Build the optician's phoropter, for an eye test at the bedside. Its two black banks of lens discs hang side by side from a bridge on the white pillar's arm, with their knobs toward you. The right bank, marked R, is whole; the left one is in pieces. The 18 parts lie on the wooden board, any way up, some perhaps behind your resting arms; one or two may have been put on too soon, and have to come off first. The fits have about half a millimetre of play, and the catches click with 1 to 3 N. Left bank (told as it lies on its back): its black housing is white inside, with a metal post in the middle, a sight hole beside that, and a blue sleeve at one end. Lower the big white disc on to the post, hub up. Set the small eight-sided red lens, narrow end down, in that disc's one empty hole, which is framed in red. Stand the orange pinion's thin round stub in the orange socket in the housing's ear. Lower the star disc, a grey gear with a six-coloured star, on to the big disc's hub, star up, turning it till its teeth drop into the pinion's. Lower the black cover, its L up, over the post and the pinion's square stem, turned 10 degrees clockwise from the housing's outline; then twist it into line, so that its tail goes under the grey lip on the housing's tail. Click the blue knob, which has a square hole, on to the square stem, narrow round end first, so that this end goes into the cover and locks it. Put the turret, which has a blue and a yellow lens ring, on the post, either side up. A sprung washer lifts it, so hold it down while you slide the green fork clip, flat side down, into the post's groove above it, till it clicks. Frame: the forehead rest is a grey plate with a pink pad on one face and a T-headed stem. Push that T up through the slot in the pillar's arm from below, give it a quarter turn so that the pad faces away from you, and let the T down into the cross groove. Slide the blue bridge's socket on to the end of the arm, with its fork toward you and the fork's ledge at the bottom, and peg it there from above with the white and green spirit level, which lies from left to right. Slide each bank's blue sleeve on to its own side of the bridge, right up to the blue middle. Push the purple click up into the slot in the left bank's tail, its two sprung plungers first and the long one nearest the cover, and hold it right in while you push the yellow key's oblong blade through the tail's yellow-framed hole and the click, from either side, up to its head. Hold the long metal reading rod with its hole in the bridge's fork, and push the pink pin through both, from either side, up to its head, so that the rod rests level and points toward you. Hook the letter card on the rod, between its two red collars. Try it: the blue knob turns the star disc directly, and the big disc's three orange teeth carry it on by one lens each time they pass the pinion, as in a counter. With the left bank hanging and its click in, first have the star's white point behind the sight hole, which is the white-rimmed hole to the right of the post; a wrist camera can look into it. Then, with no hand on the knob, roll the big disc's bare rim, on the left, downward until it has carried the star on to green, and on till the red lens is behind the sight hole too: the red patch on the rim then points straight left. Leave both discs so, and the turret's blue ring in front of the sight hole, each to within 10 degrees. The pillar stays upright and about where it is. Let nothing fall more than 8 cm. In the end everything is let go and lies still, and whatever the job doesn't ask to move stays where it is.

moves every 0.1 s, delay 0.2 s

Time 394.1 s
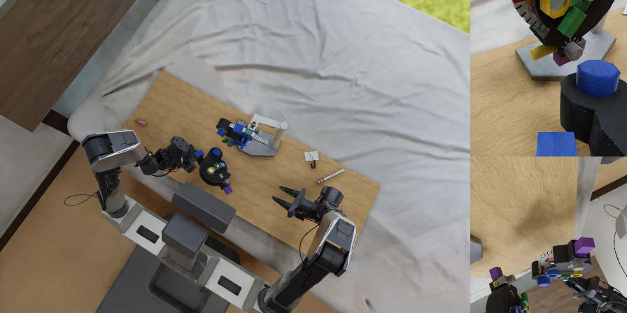C577 R538752274418535546443459429048 L464766314553578533554498416022

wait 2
L482497503498497503490
L465494506496494506490
L456489511496491506490
L455487514497491506490
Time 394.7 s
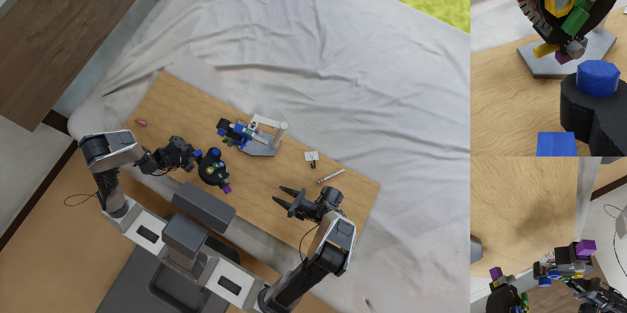C577 R538752274418535546443459429048 L463766314552579532555498416022

L454487514497491506490
L454487515497490506490
L461487514498492505490
L467488512499495505490
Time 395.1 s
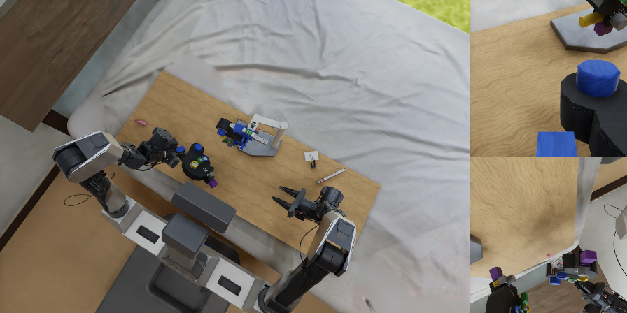C577 R538752274418535546443459429048 L444762317540587530564497423022

L487489505502503502490
L505489499504510500490
L525490492507519497490
L538492487509524496490
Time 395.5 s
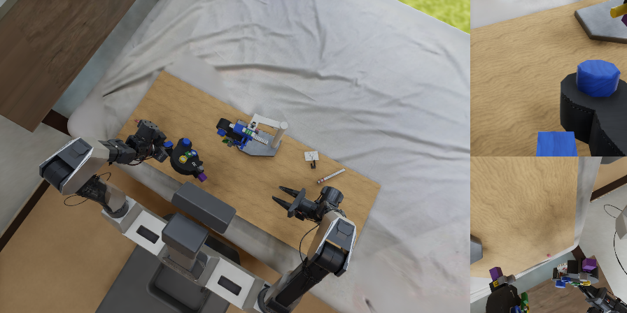C577 R538752274418535546443459429048 L434759321534589531567500425022

L544493484510526495490
L544495482509527495490
L544495482510526495490
L545494482510526494490
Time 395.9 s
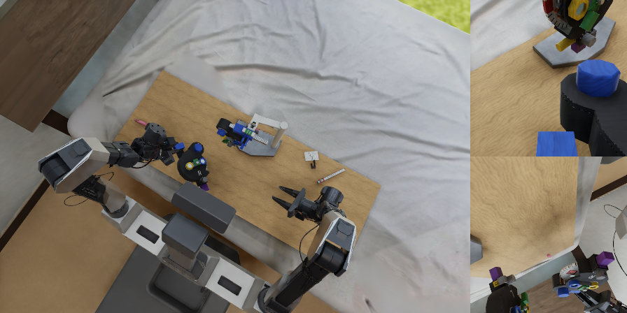C577 R538752274418535546443459429048 L449753318550581530539510408022

L545494482511525494490
L545495482512524494490
L545496482512524494490
L545496482512524493490
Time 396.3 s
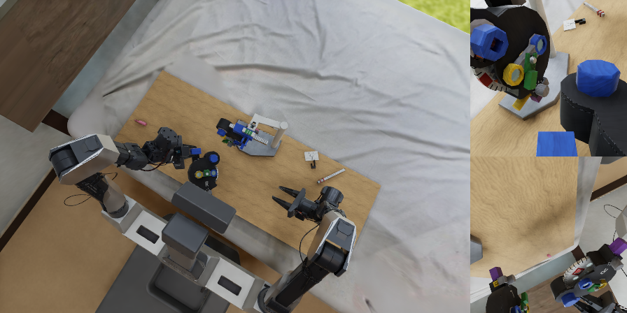C577 R538752274418535546443459429048 L466749312566571523507525403022

L544496483513523493490
L544497483513522493490
L544497482514522492490
L544497482514521491490
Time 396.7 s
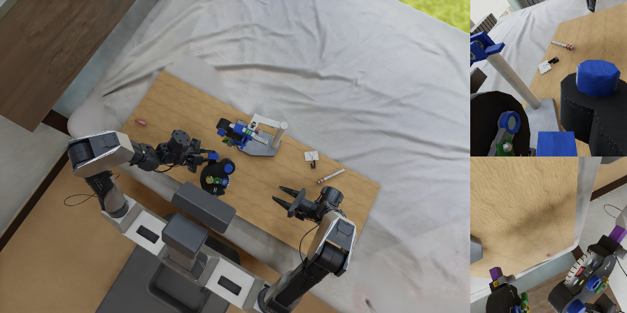C577 R538752274418535546443459429048 L481746308578561514483542411022

L544498483514520491490
L544498483514520491490
L544498483515519490490
L544498483515518489490
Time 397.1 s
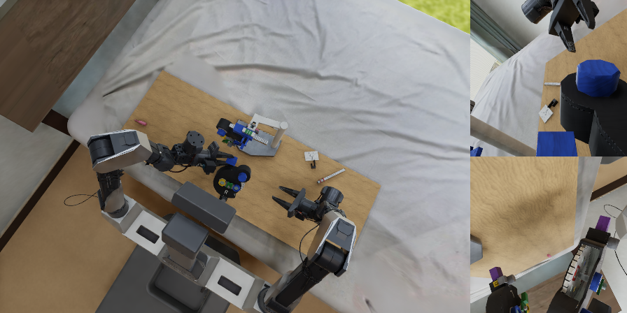C577 R538752274418535546443459429048 L498742302588548502467564430022

L543498483514517489490
L542499484514516489490
L534501486512513491490
L527503488509510493490
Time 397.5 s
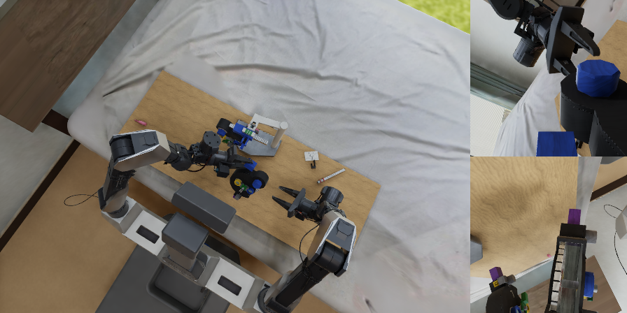C577 R538752274418535546443459429048 L516737297594532486465584459022

L515504492504506497490
L506505495
L501504497
L501502497
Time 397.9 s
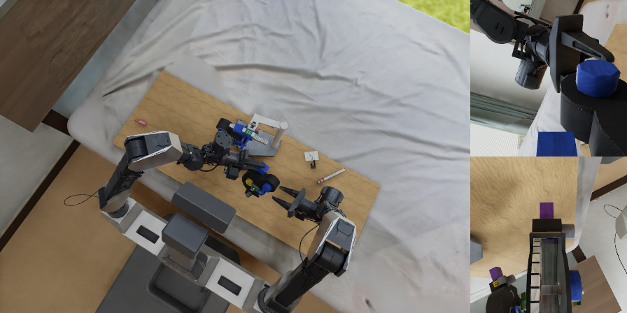C577 R538752274418535546443459429048 L525737294594526478469591472022

L501502497
L501502497
L500502498
hold
hold
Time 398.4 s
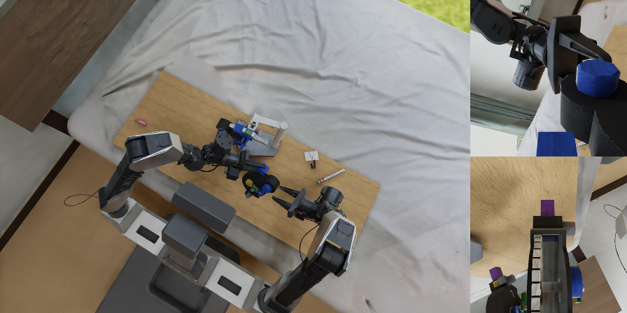C577 R538752274418535546443459429048 L525737293594526478468591472022

hold
R498508495500501500500
R496516491499501500500
R491524487498501501500
R489527488498502501500
R486524492
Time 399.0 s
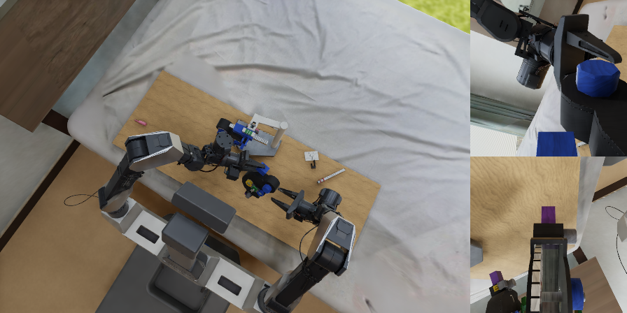C577 R537756273419535547442460429048 L525738293594526478468591472022

R484519497
R482513503
R481510506
R481508507
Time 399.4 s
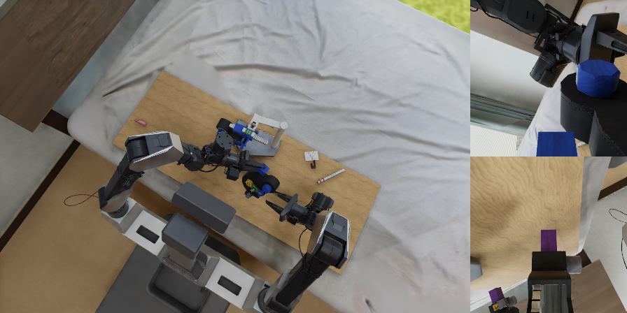C577 R532764271420536548440458431048 L525738293594526478468591472022

R482507507
R487506504
R489505503
R491505503
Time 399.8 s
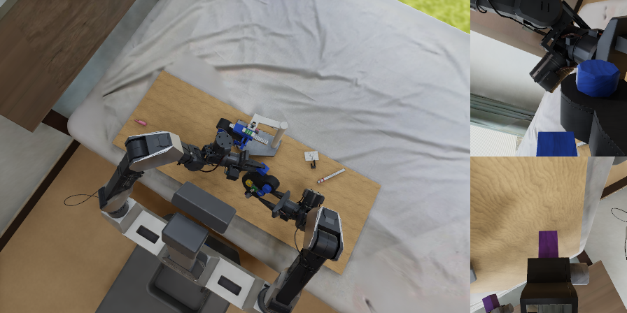C577 R526767275420535548441458431048 L525738293594526478468591472022

R491504503
R492504502
R495502501
R495502501
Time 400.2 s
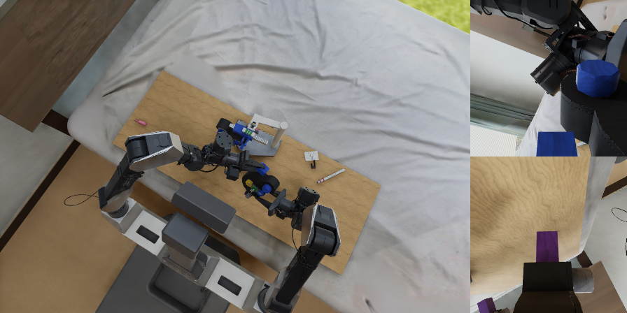C577 R523768276420535548441458431048 L525738293594526478468591472022

R495503502
R493504502
R495503501499500500460
R498501500499500500460
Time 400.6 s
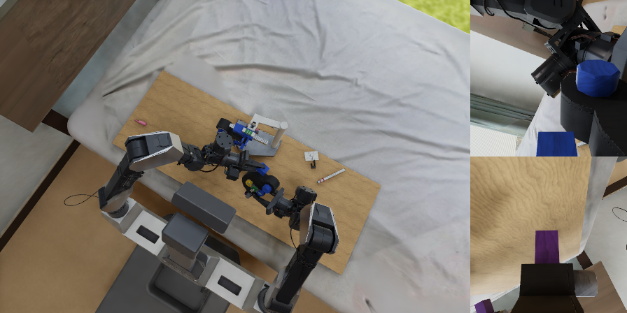C577 R521769277420535548441458431048 L525738293594526478468591472022

R500500499500500500465
R500500499500500500465
R500500499500500500465
hold
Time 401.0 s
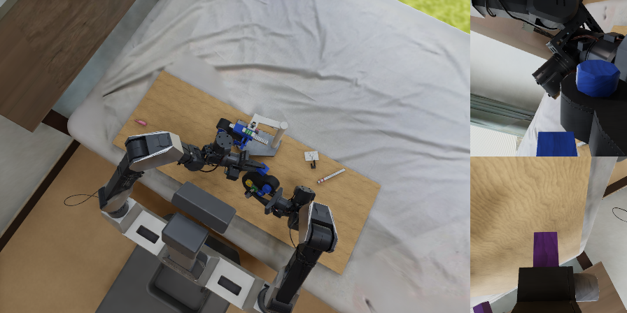C577 R520769277419535548441458431036 L525738293594526478468591472022

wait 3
L501500500500500500514
L501500500500500500508
L500500501500500500506
L500501500
hold
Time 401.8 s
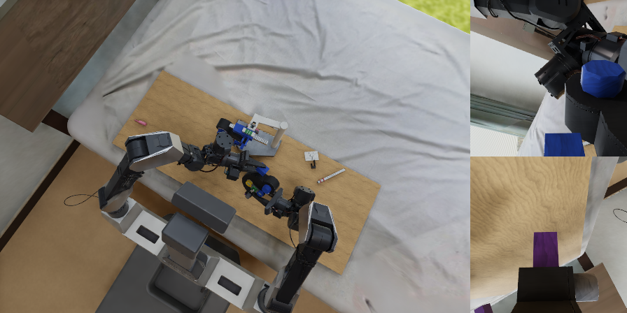C577 R520770277420536548440458432036 L525737293594526478469591473030

hold
L493499503
L487497506500499500500
L482495507
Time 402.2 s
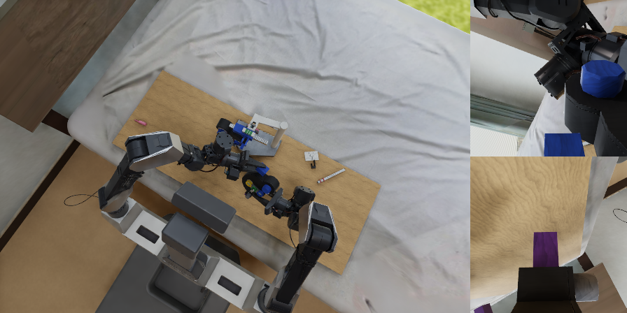C577 R520770277420536548440458432036 L525737293594526477468591472030

L483495508
L485495507
L488495506
L492496505
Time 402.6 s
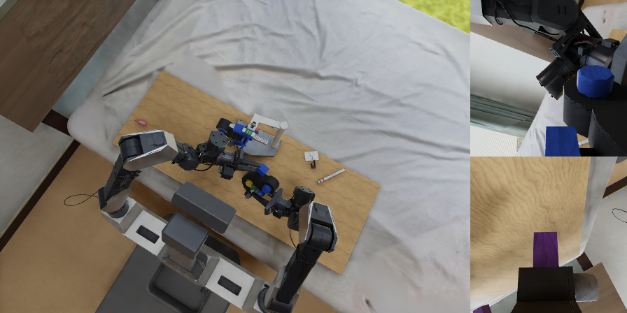C577 R520770277420536547441457432036 L520736294594526477468591472030

L492498504
L492500503
L491500504
L491500504
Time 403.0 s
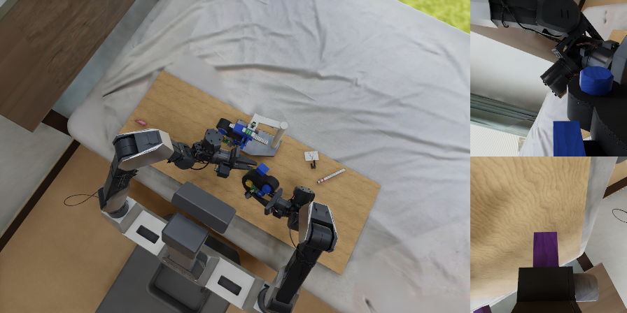C577 R520770277420536547441457432036 L517734295594525477469591472030

L493500504
L496501502
L497501502
L498503501
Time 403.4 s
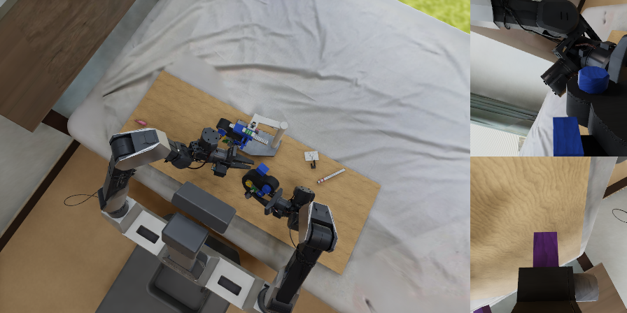C577 R520770277420536547441457432036 L515733296594525478469591472030

L498503501
L498503501
L498503501
L499502501
hold
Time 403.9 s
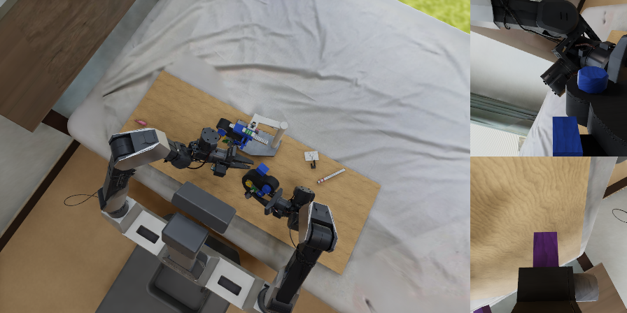C577 R520770277420536547441457432036 L514734296594525478469591472030

hold
R507498507502499498490 L496492507503498501500
R515495514505498495490 L493483513506496501500
R523494524508496493490 L492468525513491502500
R528494528509495492490 L492459533519488503500
R531495531509495491490 L493456542524486505500
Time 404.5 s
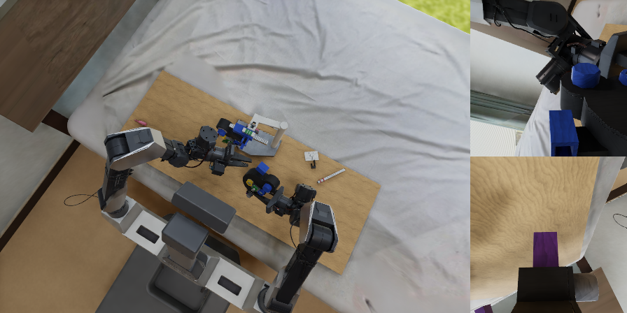C577 R522770278419538546441460429036 L513733297594529480467591475030

R533497532508495491490 L493459548528484507500
R533497532508494491490 L494475549528484509500
R533498532508494491490 L495490547526485511500
R531498530508494492490 L497505537519488510500
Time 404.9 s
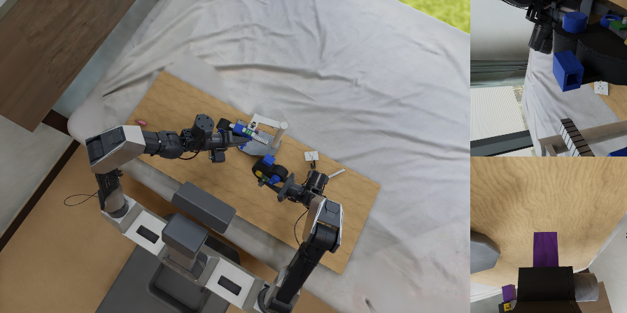C577 R532768289420542544444478420036 L510721314591540511459591499030

R530499529508494493490 L499513528514491509500
R525500524506495495490 L500512514507495506500
R520502519504496496490 L502506504
R511503509 L502500501
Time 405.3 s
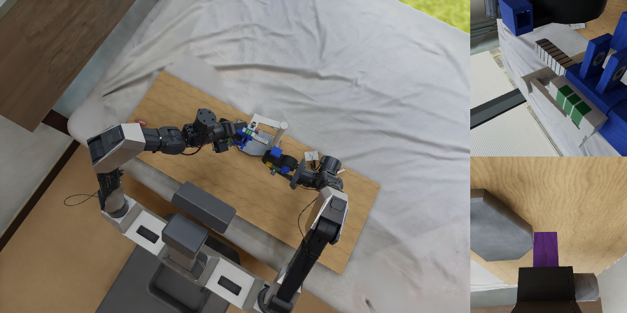C577 R545766302421546541452497412036 L507720330580545540445581519030

R504503503 L502499501
R500502499
hold
hold
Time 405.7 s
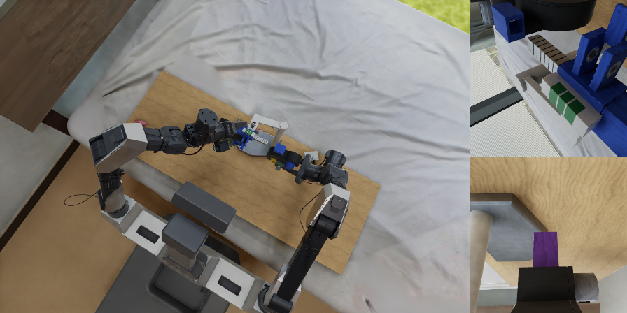C577 R549766306422547540455501411036 L507721331579545541444581519030

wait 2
R495502502499500501490
R491504504
R489506505500500502490
R488505504
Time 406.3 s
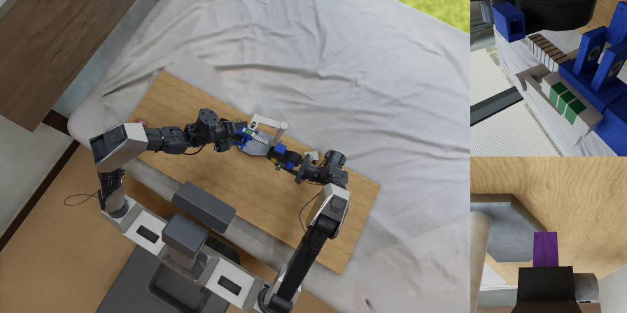C577 R549767306422547541454500411036 L508721331579545541444581519030

R491504503
R492501503
R493498504
R492497504
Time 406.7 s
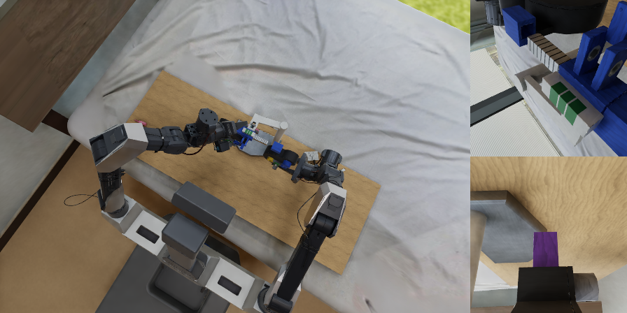C577 R546768307421546540454499411036 L508721331579545541444581519030

R492496504
R495496503
R497497502
R499497502
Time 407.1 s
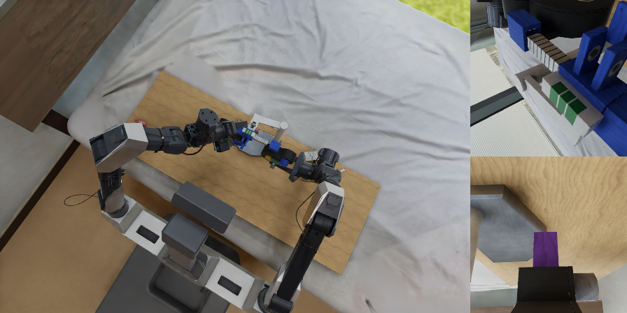C577 R544769308421546540454498411036 L508721331579545541444581519030

R499497502
R499497501
R499498501
R499498501
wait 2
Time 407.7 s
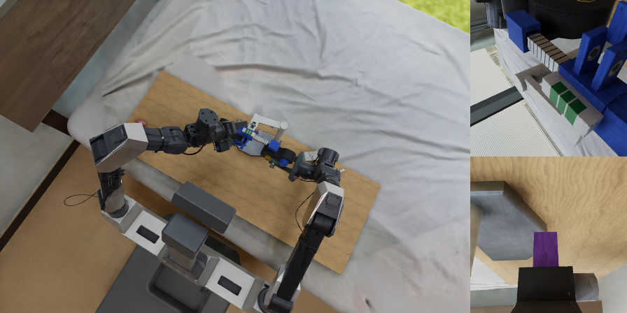C577 R543768309421546540454499411036 L508721331579545541444581519030

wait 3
R499500501
R498500502
R497500502
R496500502501500500490
R496500502
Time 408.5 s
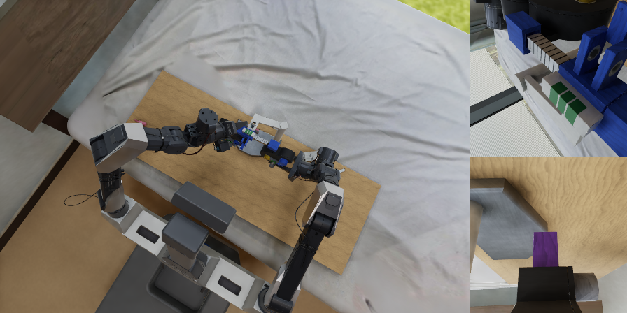C577 R543768309421546540454499411036 L508721331579545541444581519030

R495499502
R494500503
R492500504
R492500504
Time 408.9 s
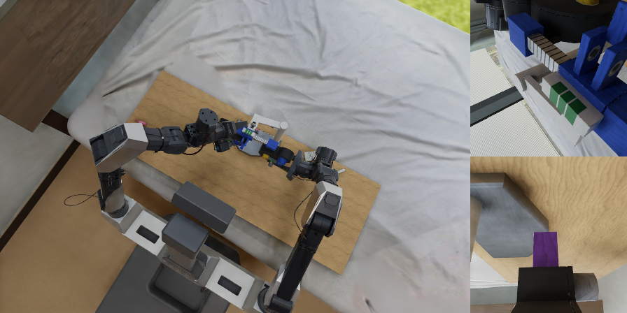C577 R542768310421546541454500411036 L508721331579545541444581519030

R500500500
R500500500
hold
hold
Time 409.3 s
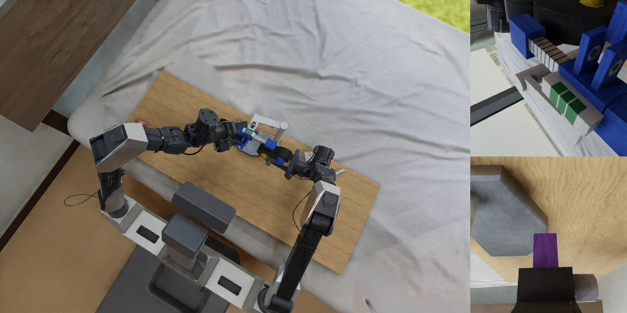C577 R540768311421546541454500411036 L508721331579545541444581519030

hold
R499501501
R497500502
R495500503
R493500503
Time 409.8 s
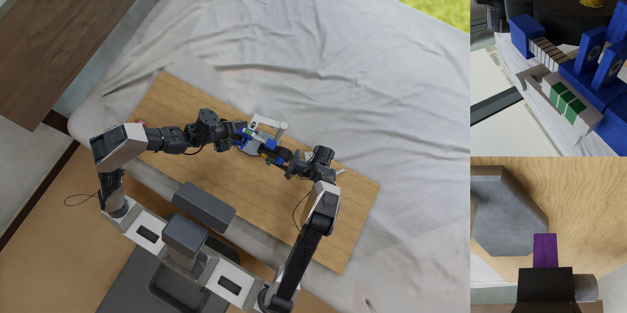C577 R540768311421546541454500411036 L508721331579545541444581519030

R494500503
R494500503
R494501504
R493501504
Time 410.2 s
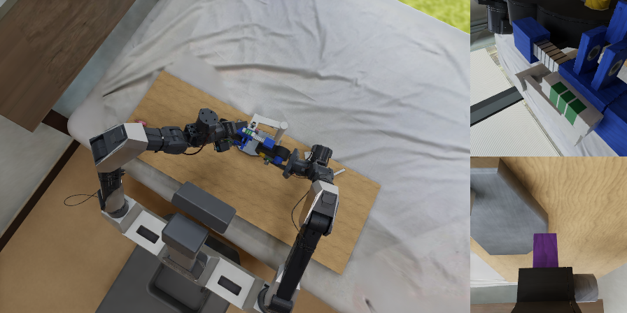C577 R538768312421545541454500411036 L508721331579545541444581519030

R491501505499500499490
R500500500500500500490
R500500500
hold
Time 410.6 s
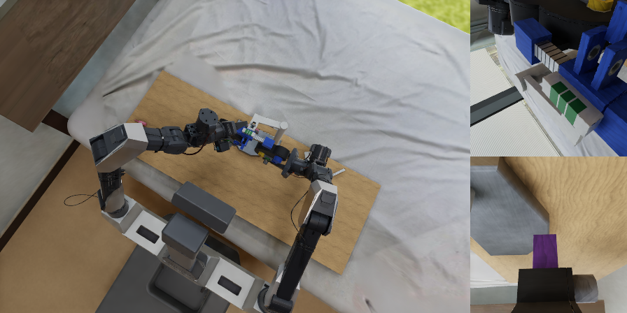C577 R537768312421546541454500411036 L508721331579545541444581519030

hold
R503500499499500498490
R506499499498500497490
R505499500
R504499500499500497490
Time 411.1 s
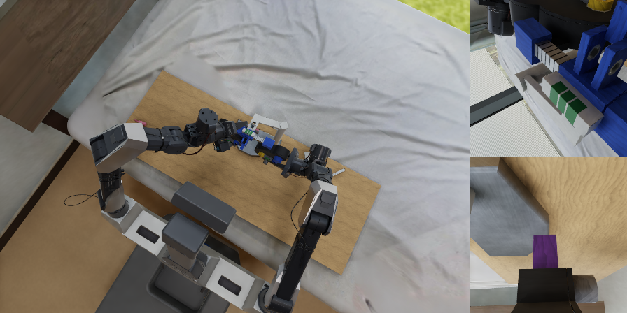C577 R537768312421546541454500411036 L508721331579545541444581519030

R503499499498500497490
R500499500498500497490
R496499502
R494500503
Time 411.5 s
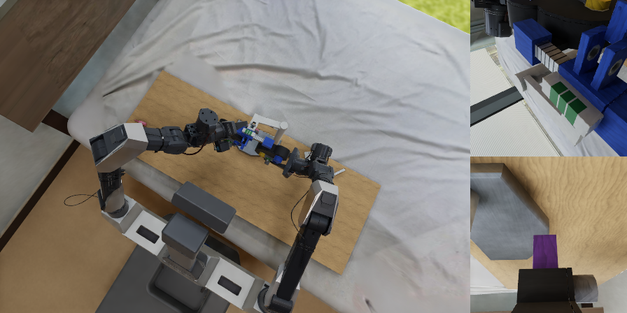C577 R538768312423550539454500411036 L508721331579545541444581519030

R492501503
R495502502
R495502502
R494503503
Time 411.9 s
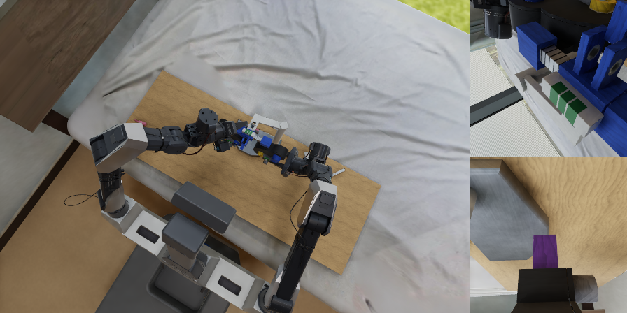C577 R537767312423551539454500411036 L508721331579545541444581519030

R494503503
R493503502498500499490
R493504502
R494504503
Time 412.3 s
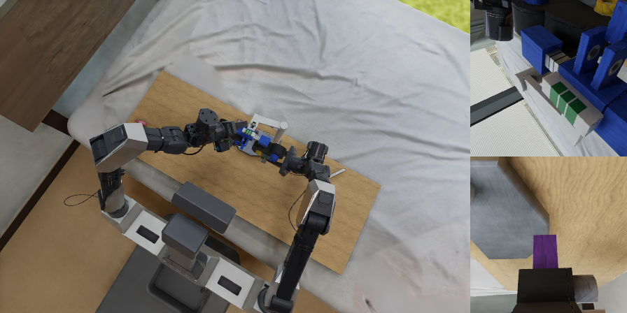C577 R535767313423551539454500411036 L508721331579545541444581519030

R494504503
R493505503
R493505503
R493505503
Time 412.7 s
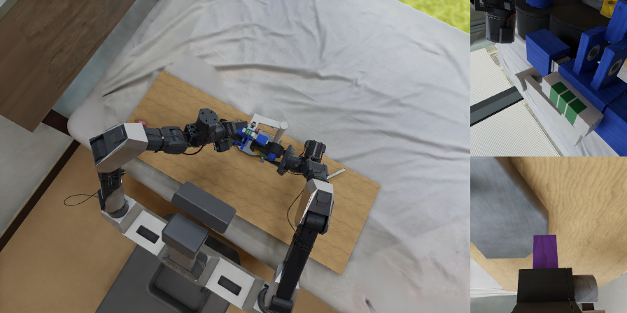C577 R533767314424551539454500411036 L508721331579545541444581519030

R495504502
R495504502499500500490
R497504502
R497504502
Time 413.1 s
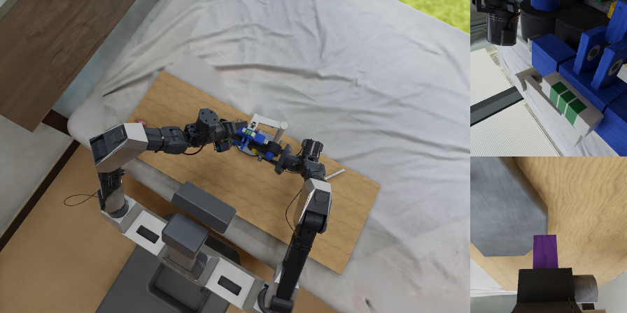C577 R531767315423551539454499411036 L508721331579545541444581519030

R499503501
R499503501
R500504500
R500504500
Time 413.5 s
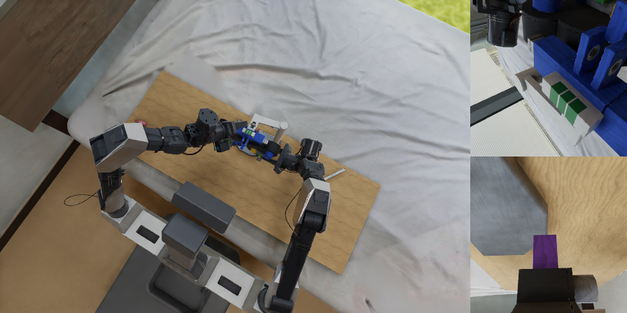C577 R530768316423551539455499411036 L508721331579545541444581519030

R500503500
hold
R500501500500500500514
R500501500500500500509
R500501500500500500507
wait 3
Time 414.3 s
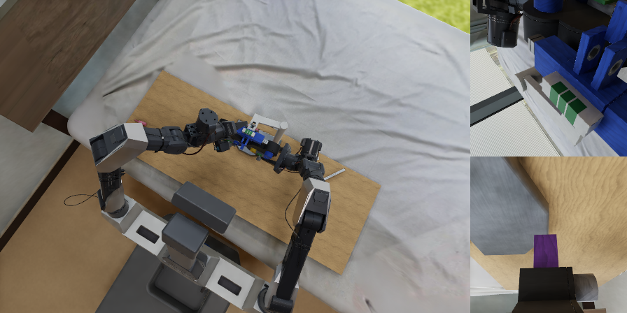C577 R530767316423551539454499411045 L508721331579545541444581519030

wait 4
R508494497 L488503503498496503500
R516487495502500500500 L475505506495491506500
R524481492 L459507510494486510500
R531479489 L450506513494483512500
R534478488501501497500 L445511514493481514500
R535481487501501495500 L445515515494481514500
